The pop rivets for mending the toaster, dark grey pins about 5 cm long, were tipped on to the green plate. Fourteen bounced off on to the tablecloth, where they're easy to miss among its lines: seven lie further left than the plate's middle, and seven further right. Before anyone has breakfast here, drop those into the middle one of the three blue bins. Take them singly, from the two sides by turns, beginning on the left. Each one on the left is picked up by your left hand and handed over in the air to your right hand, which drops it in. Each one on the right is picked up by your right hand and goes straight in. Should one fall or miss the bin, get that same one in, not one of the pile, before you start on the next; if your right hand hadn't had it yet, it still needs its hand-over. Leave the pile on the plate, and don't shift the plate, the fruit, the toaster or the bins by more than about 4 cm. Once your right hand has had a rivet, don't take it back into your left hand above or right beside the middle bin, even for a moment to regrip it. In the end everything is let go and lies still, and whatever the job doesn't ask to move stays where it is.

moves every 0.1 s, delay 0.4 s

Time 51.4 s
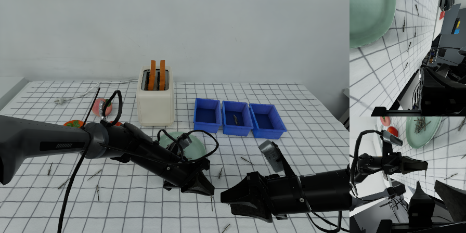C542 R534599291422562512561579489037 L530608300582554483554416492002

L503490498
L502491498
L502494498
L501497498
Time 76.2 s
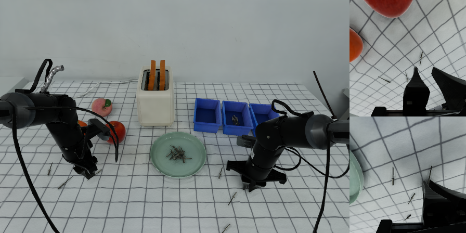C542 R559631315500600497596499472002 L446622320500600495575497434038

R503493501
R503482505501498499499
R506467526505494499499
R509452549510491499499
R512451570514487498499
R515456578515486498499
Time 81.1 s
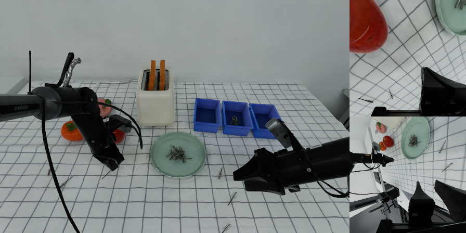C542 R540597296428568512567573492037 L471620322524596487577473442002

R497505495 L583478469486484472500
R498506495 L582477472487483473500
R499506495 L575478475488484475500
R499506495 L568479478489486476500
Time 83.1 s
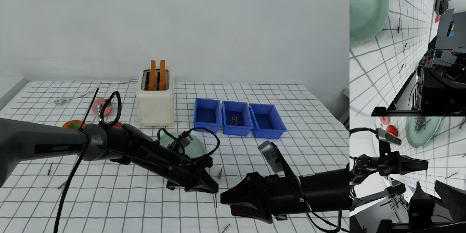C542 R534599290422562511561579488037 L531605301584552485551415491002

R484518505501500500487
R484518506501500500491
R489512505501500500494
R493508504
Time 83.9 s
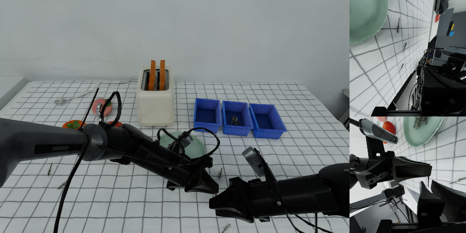C542 R528606292422562510561578489019 L531605300584552485551414491002

L500498502
L500498502
L499498502501500500520
L499498502501500500520
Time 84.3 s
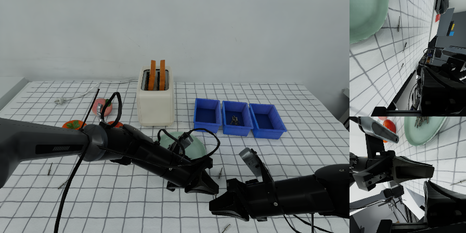C542 R528607292422562510561578491001 L531605300584552484551414492002

R511497504501501498500 L488497503502501500512
R521494507503499497500 L476496505504501500500
R535491527505498490500 L450498508508504506500
R543487544507496485500 L430502509512506512500
R544489561509495480500 L417506510514508518518
R542495567508495477500 L412510509514508521518
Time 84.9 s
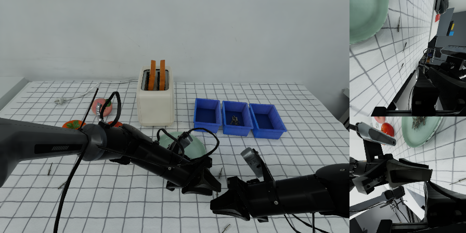C542 R531607293424564512562577486001 L529604301584551485551414491020

R537499572508496476500 L411512509514508523508
R535501574507497476500 L411514508513508525500
R534502576507497476500 L411515508512507527500
R534502577508498476500 L411514510511507528500
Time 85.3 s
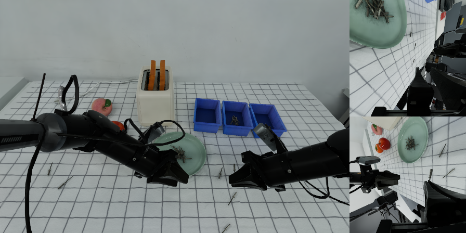C542 R544604312437576516576565494001 L505604306575565489562425475037

R534503577508498476500 L411513512509507529500
R534504577508498476500 L411512514508507530500
R533510577507498475500 L411513514507507529500
R532515576507498475500 L411515514506508529500
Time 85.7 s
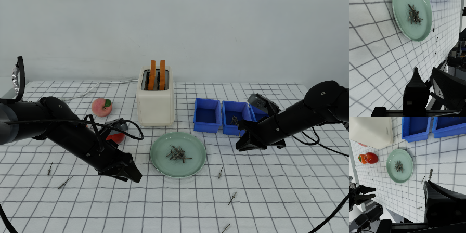C542 R554605338458588521590543501001 L476609308553585493577449461038

R527523566507498478500 L419520515504508526500
R522530555506498481500 L427525515503507523500
R513526536504498487500 L449524513502505517500
R506520523504498492500 L467522511502504512500
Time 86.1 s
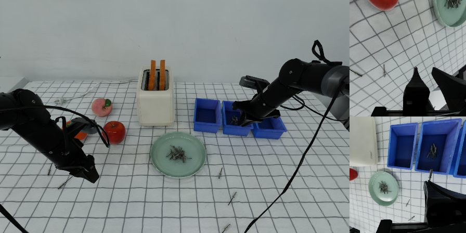C542 R563609364482594528598518504001 L448613311524597495584477452038

R502507513504498496500 L483514508502502507500
R500497510504498498500 L491508505501501503500
R500493508503498499500 L495505503
R500492506503498499500 L496504502
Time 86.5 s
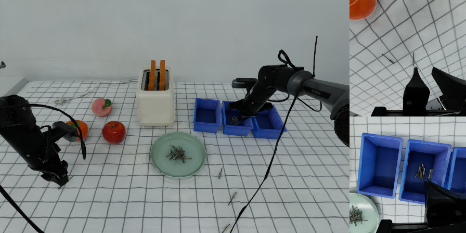C542 R569621377497596529600501506001 L430620313504600495584494446038

R500494505503499499500 L496503502
R500494504 L496503502
R500495504 L497502502
R500495503 L498502502
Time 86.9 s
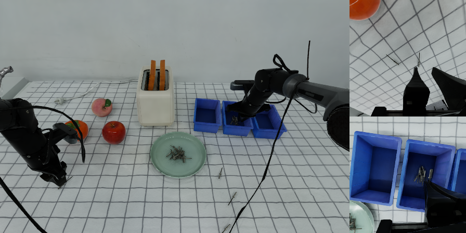C542 R569622378497595531600501506001 L428622314502600495583495445038

R499496502
R499496501
R500497501
R500497501
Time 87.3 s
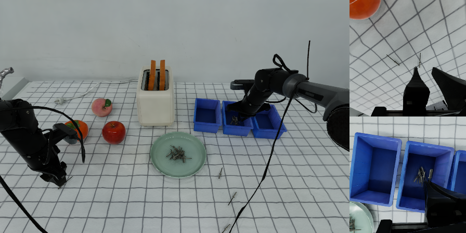C542 R569622379498595532600500507001 L428622315502600496583496445038

R500498500
R500498500
hold
hold
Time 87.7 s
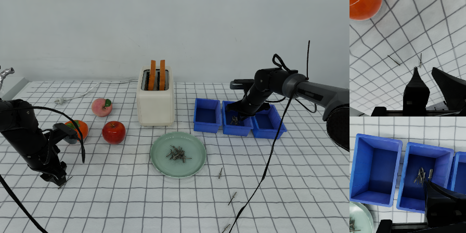C542 R569621379498595532600500507001 L428622315502600496583496445038

hold
hold
R500500499499500499520
R500499500499500499520
R499490494499501500512
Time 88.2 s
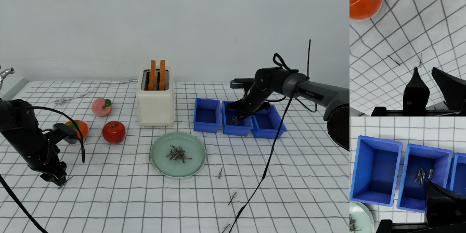C542 R569621379498594533600500507001 L428622315502600496583496445038

R498482487498502501500
R492476464494509502500
R486475442490515502500
R480486426488520503519
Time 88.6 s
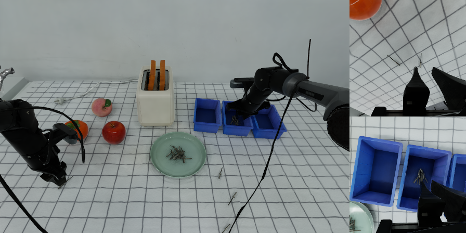C542 R569620380498594533600499507019 L428622315502600496583496445038

R477496419487521503519
R477506418487522503509
R478511418486523503500
R478514418486523503500
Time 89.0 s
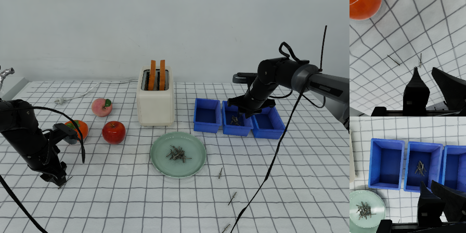C542 R564609366500596529600502494029 L428622315502600496583496445038

R478515418486524502500
R478518419487524502500
R479520419487524502500
R481524426487522502500
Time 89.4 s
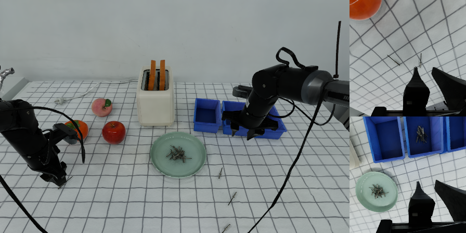C542 R556610340502599517595504470037 L428622315502600496583496445038

R483527434488520503500
R488526455491515502500
R493523472493511502500
R497515486496507501500
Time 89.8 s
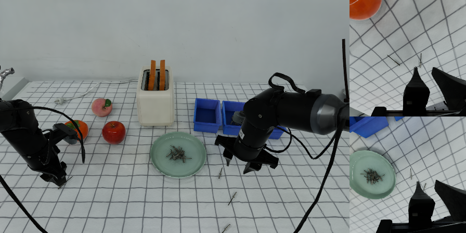C542 R549614315503600505585500448037 L428622315502600496583496445038

R500510491496504500500
R502508493496503499500
R503507493496502498500
R503507493496502498500
